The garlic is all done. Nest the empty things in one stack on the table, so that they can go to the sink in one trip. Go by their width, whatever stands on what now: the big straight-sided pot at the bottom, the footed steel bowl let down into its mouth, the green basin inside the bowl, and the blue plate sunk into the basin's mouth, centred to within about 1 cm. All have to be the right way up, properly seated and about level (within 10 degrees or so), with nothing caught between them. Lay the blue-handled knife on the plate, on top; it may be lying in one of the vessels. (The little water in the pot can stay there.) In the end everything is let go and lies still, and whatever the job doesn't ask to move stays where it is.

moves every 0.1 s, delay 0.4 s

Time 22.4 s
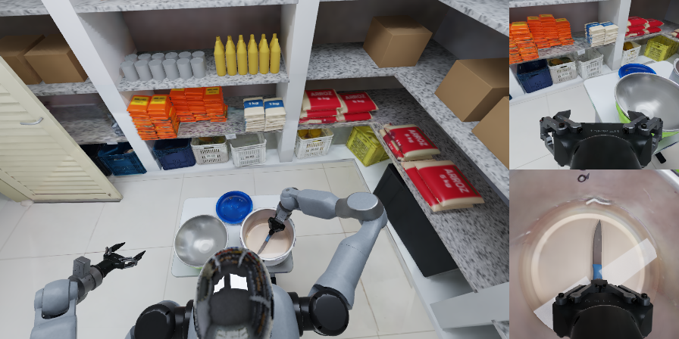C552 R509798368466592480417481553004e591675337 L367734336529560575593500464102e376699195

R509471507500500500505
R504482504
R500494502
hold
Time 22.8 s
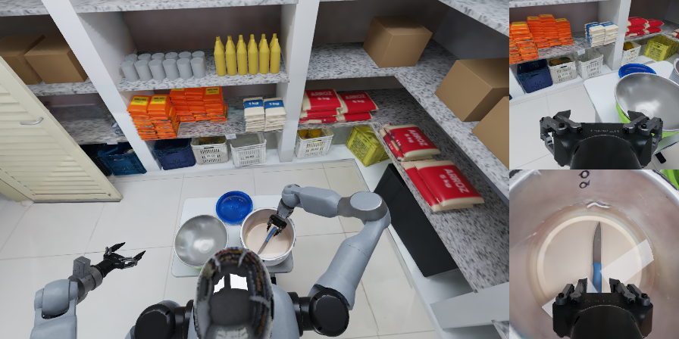C552 R512792369466592479417482553040e592673336 L367734336529560575593500464102e376699195

hold
R496509496
R493518494
R493521492
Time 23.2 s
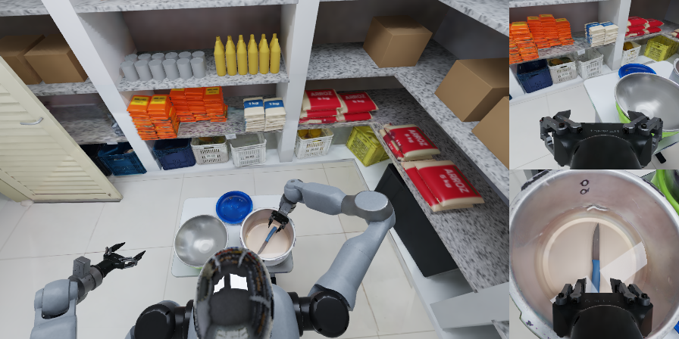C552 R513786371466592479417482553043e593670335 L367734336529560575593500464102e376699195

R494520493
R495518496500501500493
R495518496500501500493
R498512497500500500460
R500506498500500499462
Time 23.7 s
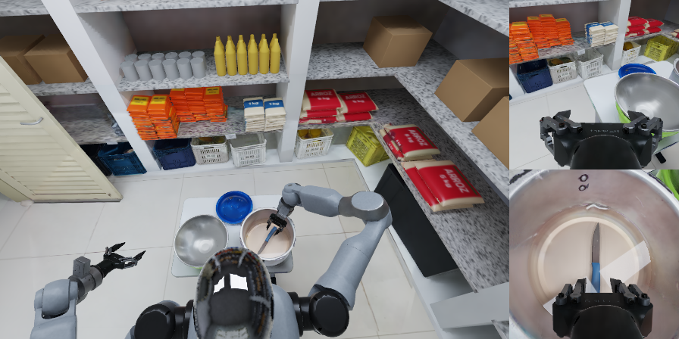C552 R511792369466592479417481553043e592673336 L367734336529560575593500464102e376699195

R501502500500500499475
R500501500500500500495
hold
hold
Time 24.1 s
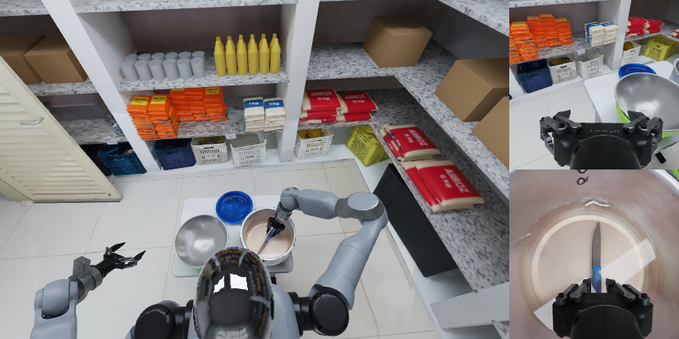C552 R509797368466592480417481553015e591675337 L367734336529560575593500464102e376699195

hold
R501501500500500500536
R501501500500500500536
R505489502500500500532
R512480503499500499514
R509471507500500500509
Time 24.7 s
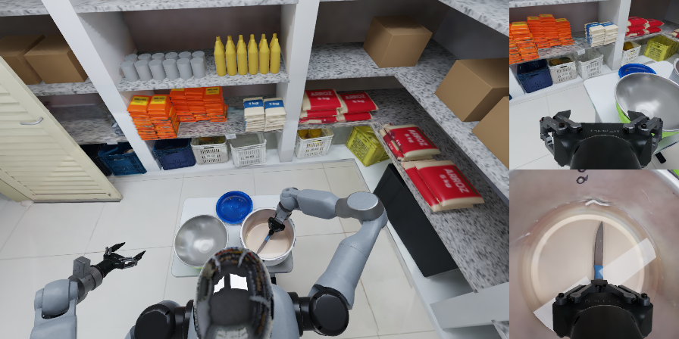C552 R509797368466592480417481553004e591675337 L367734336529560575593500464102e376699195

R507469508501500500505
R503480505
R499492502
R498499498
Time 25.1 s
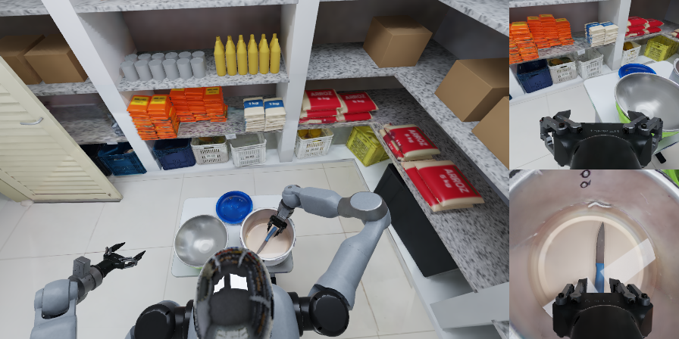C552 R512792369466592479417482553040e592673336 L367734336529560575593500464102e376699195

R498499499
hold
hold
hold
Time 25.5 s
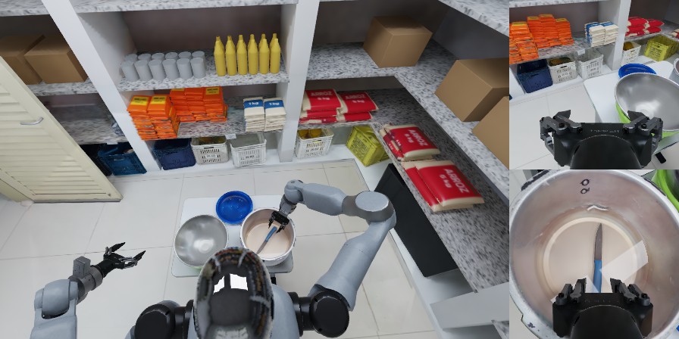C552 R514786370466592480417482553043e594670334 L367734336529560575593500464102e376699195

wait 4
R496509499499503498500
R492518498497505496500
R491522495497504497496
R495521496499502498500
R497520496499501499492
R497519496499500499494
R500512498
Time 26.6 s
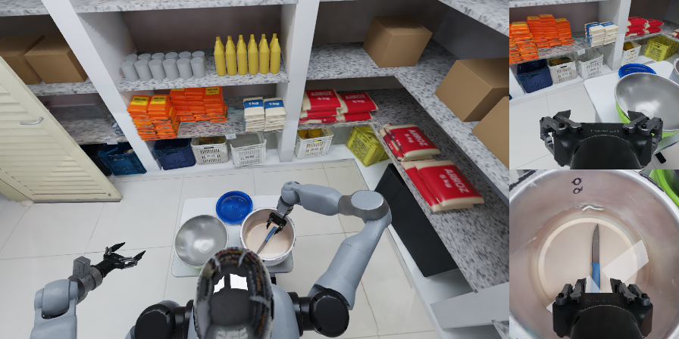C552 R511790370468592479419485557043e591671337 L367734336529560575593500464102e376699195

R502505499
R502502501
R502502500
R502502500
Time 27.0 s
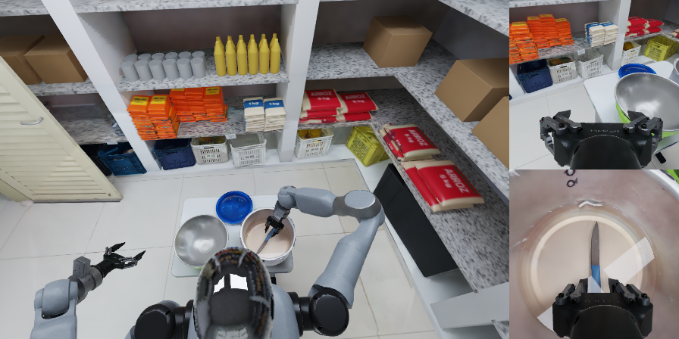C552 R508797368469593479420486558035e588674339 L367734336529560575593500464102e376699195

hold
hold
hold
R500501500
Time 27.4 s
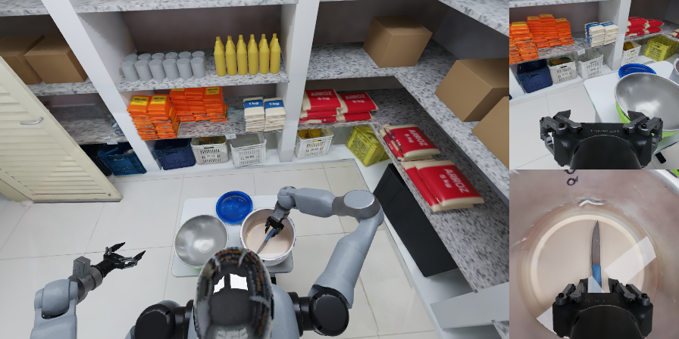C552 R509797368469593479420487558035e588675339 L367734336529560575593500464102e376699195

R500502500
R500503500
R500503500
R500503500
R499502500
R499502500
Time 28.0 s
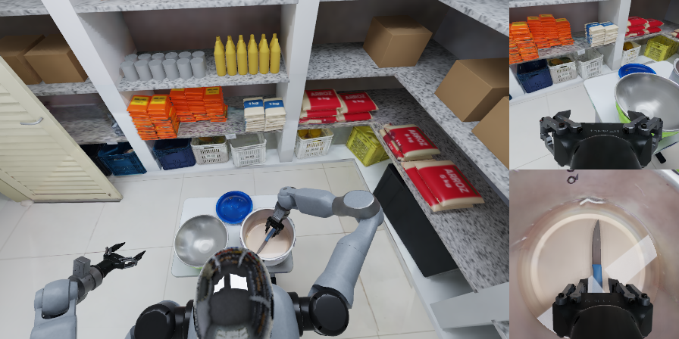C552 R509798368469593479420487558035e588675339 L367734336529560575593500464102e376699195

R500502500
R500503500
R500503499e496495502
R500503499e496494503
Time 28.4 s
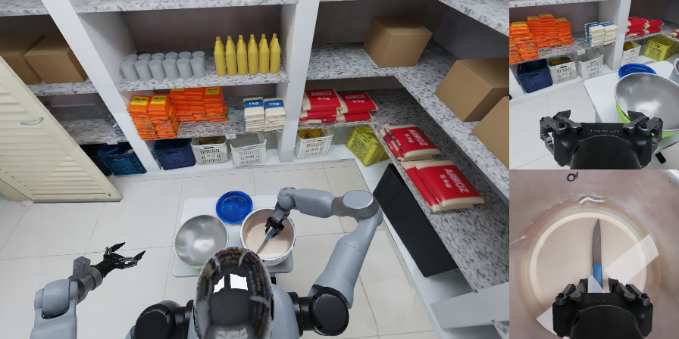C552 R509799368469593479420487558035e587676340 L367734336529560575593500464102e376699195

R501503499
R500500500
hold
R500499500
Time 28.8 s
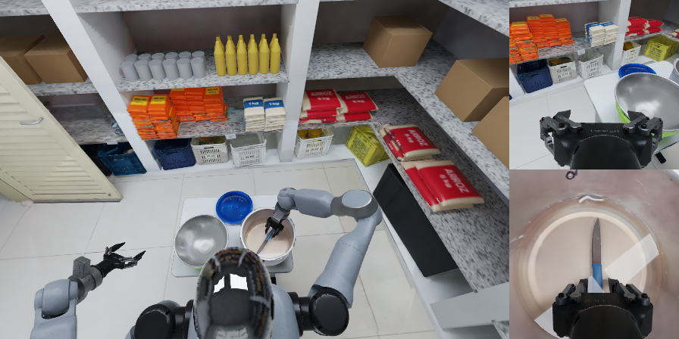C552 R509800368469593479420486558035e587675340 L367734336529560575593500464102e376699195

hold
R501499500500500500465
R500498500500500500465
R500498500500500500478
R500499500500500500481
R500499499500500500481
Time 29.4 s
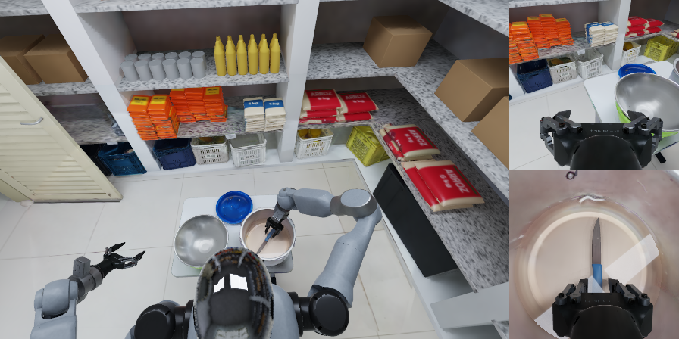C552 R509800368469593479420487558029e586675340 L367734336529560575593500464102e376699195

R500499499500500500481
hold
hold
hold
R501486500
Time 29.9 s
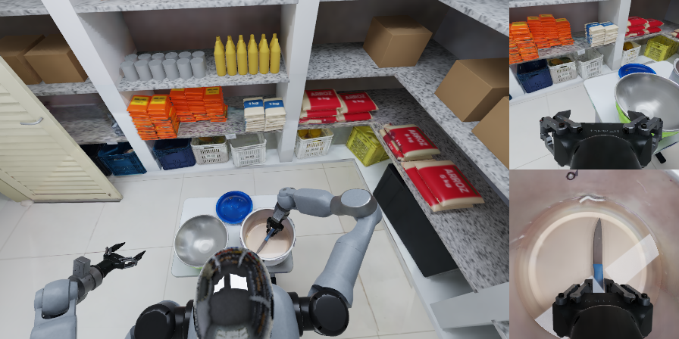C552 R509800368469593479420487558020e586674340 L367734336529560575593500464102e376699195

R502473500
R504456502
R505446502
R508441504
R510442502501501501490
R520447501501506503490
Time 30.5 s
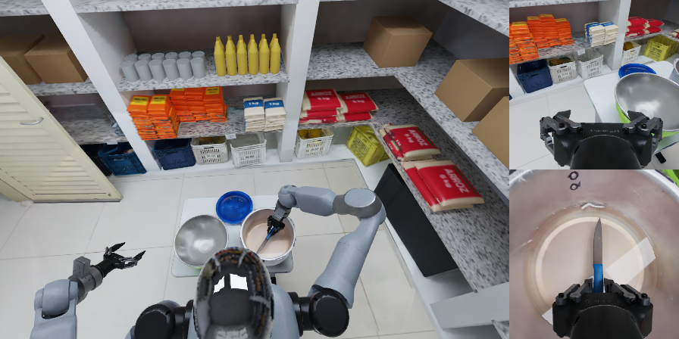C552 R510792367470593478420488558020e589670338 L367734336529560575593500464102e376699195

R529452500501511505490
R542465499501517507490e544506445
R550476497500521508490e546517437
R554483495499524508490
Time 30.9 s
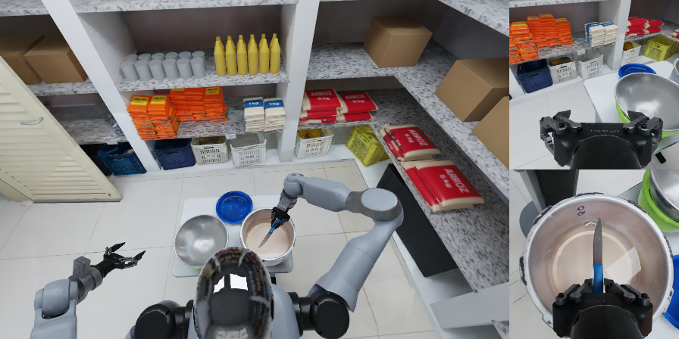C552 R515769368468592478421487560020e597661329 L367734336529560575593500464102e376699195

R553485496500524509490
R554487495500524509490
R555487495500525509490
R555486496500525509490
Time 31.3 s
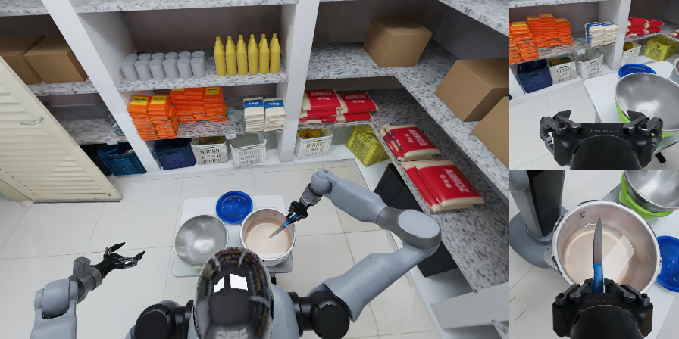C552 R533756368455589488441481578020e614663307 L367734336529560575593500464102e376699195

R556486497500525509490
R555488499500524509490
R555492499501524508490
R543505500501518506490
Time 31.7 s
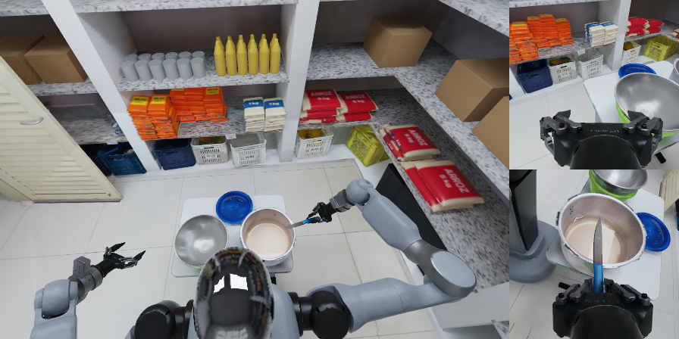C552 R555751367444582505474477594020e625675281 L367734336529560575593500464102e376699195

R531516500501511504490
R515513500500504502490
R506506499
hold
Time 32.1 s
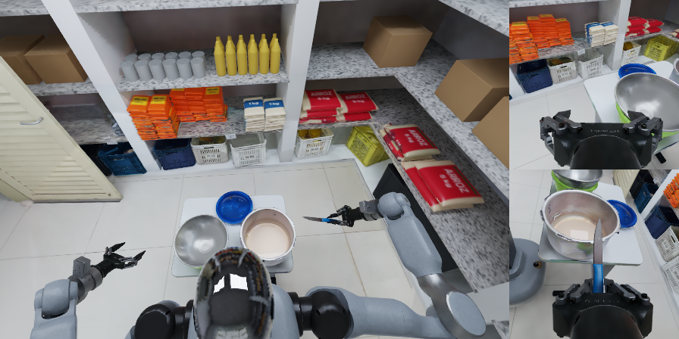C552 R577748366439576524509477597020e626689261 L367734336529560575593500464102e376699195

hold
hold
L504502499501504503500
L507505498502509506500
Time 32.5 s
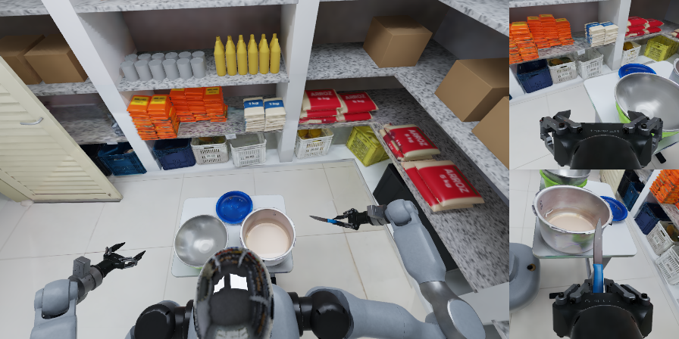C552 R582751366438574528516477596020e625692258 L367734336529560575593500464102e375699195

L514510496503516511491e494478500
L517513495505520515491e493478502
L520517493505524518486
L524517493505527519491
L525516494506527519487
L525516494506527519491
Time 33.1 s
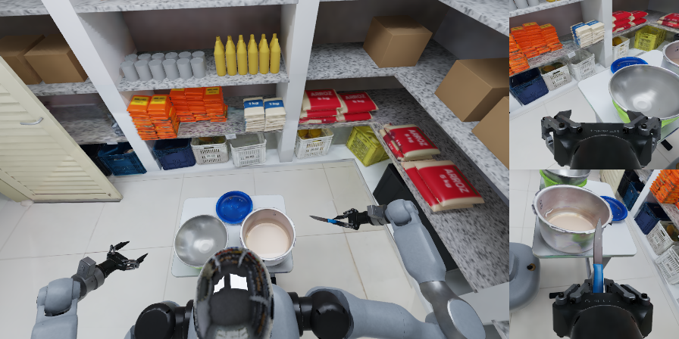C552 R583751367438574528516477596020e625691258 L371736336533561572585514449097e374695195

L526516493506527519487
L526516493506527519492
L526516493506527519488
L526516493506527519491
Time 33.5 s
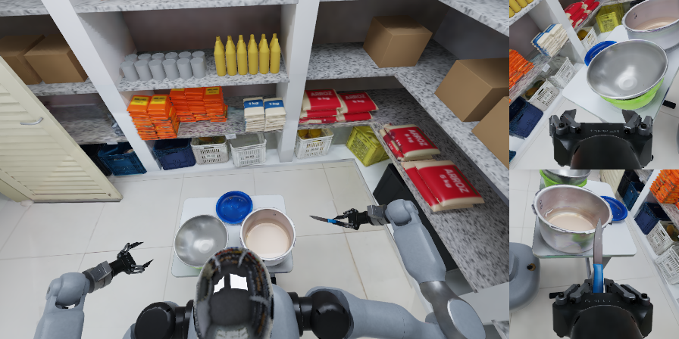C552 R583751367438574528516477596020e625691258 L380743334540567563552540424082e370691197

L526516493506527519487
L526515493506528519491e490504513
L525513494505526517489e490505513
L524512495505523516493
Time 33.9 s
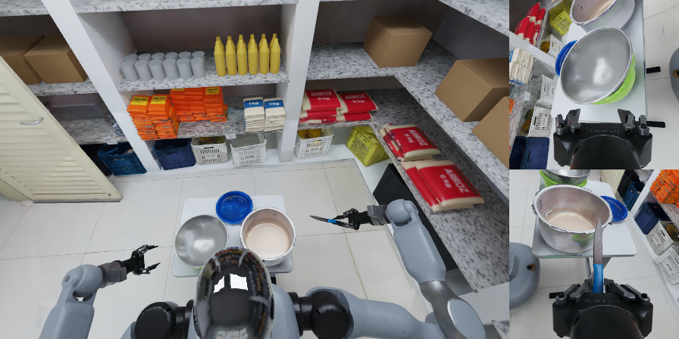C552 R583751367438574528516477596020e625691258 L390750331541575552505555417068e366690201

L519509496504518512493
L516506496503513507500
L508503498502506503500
L505500499
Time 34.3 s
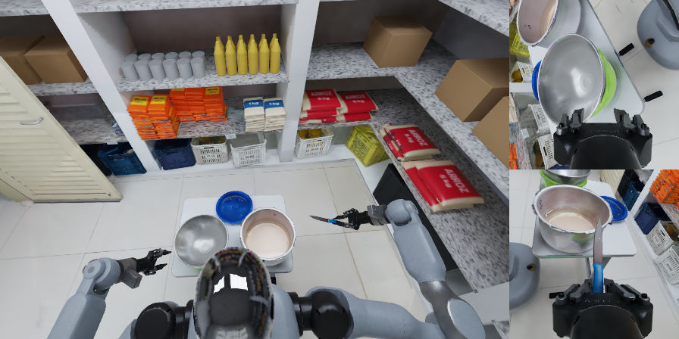C552 R583751367438574528516477596020e625691258 L399757329537583542458555428054e362691206

hold
hold
hold
L504506503
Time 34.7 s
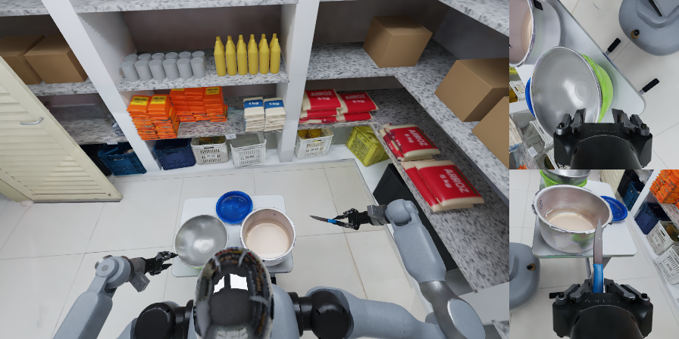C552 R583751367438574528516477596020e625691258 L403759328535585539443552437048e360691208

L507513506
L509517507499500500495
L508518508499500500495
L507518507500500500491
L506517506500500500493
L504510504499500500460
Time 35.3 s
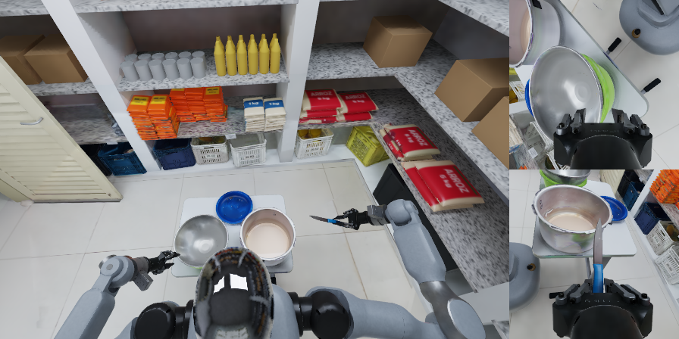C552 R583751367438574528516477596020e625691258 L405763330535585540443553437048e359691211

L500504502499500500461
L498502501500500500474
L499501500500500500492
L500501500500499500492
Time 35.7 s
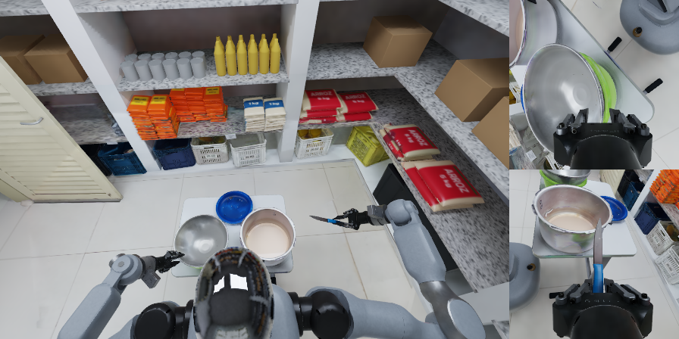C552 R583751367438574528516477596020e625691258 L408769332535585539442552437032e355691216

L500501500500499500492
hold
hold
L500490500504500496492
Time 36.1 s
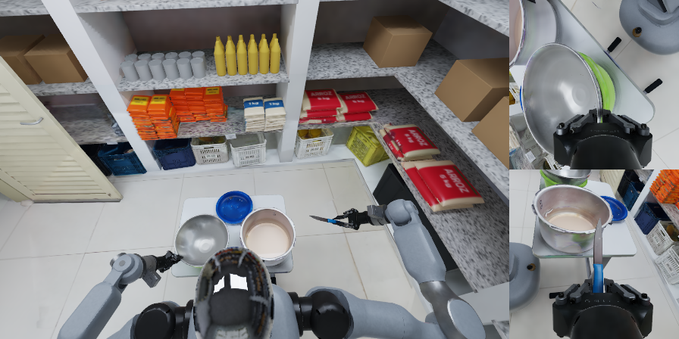C552 R583751367438574528516477596020e625691258 L408770333535585539442552437009e354691217

L500480501507501493492
L503461506508503492492
L507446510508505492491
L511442512508507494491
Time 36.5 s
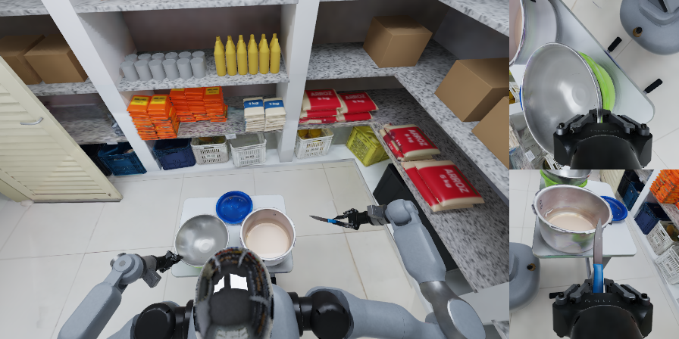C552 R583751367438574528516477596020e625691258 L409769333536585540443553438009e355691216

L514443513507508494491
L530455515505510495491e482492528
L542468517504511497491e475490542
L554483515502512499491
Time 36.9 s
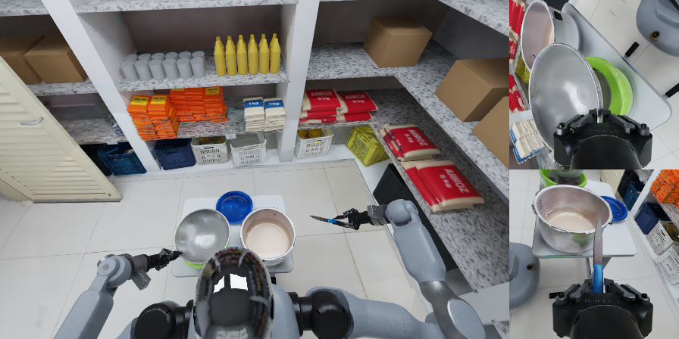C552 R583751367438574528516477596020e625691258 L411753334547576545446565447009e359693211

L558492514501512499491
L560497512500513499492
L559498512500512500491
L558498514501511500491
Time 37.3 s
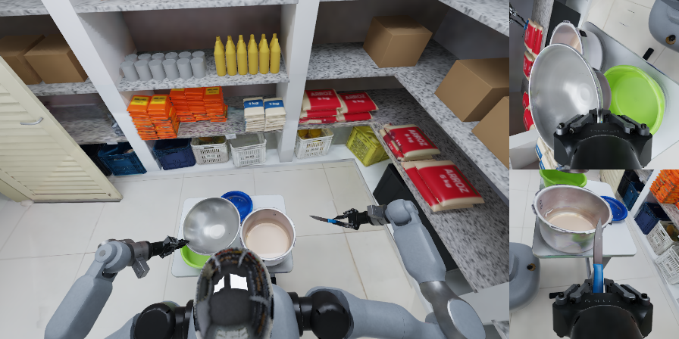C552 R583751367438574528516477596020e625691258 L425738340557571541443571459009e352690223

L557498515501511499491
L555500515500511499491
L554503515499511500491
L546515514499510504491
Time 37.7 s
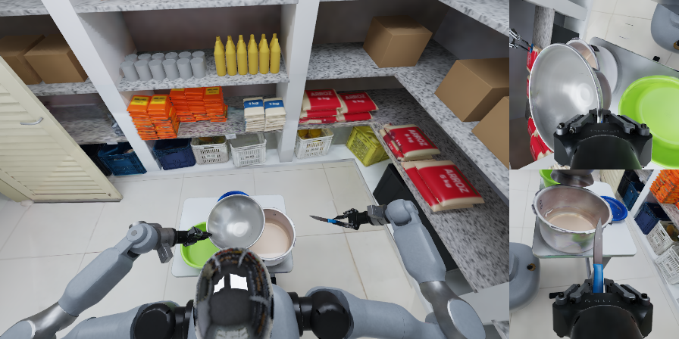C552 R583751367438574528516477596020e625691258 L449737346564571531436571470009e343684252

L537527514499509507491
L523532511498506508491
L514531509498504508491
L506516507499502504491
